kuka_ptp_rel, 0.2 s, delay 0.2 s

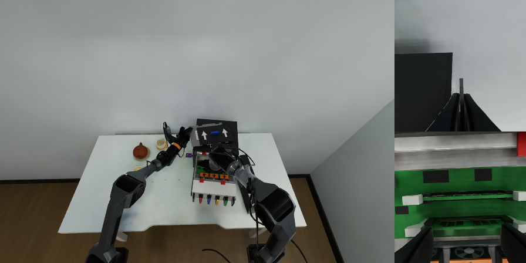R joints 40 102 -80 -13 59 40, 362 -137 155, 26 -3 -97, -12 -99 0, 61. L joints -17 136 -97 10 -37 -101, 587 -19 195, 84 -54 0, 0 0 100, 3. Camera -51 -34 945, 64 -2 -77, -3 -100 1

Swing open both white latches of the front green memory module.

R: PTP_REL {A1 -0.11, A2 0.15, A3 0.20, A4 -0.01, A5 -0.29, A6 -0.02}
R: GRIP(62.3)
L: GRIP(0.0)
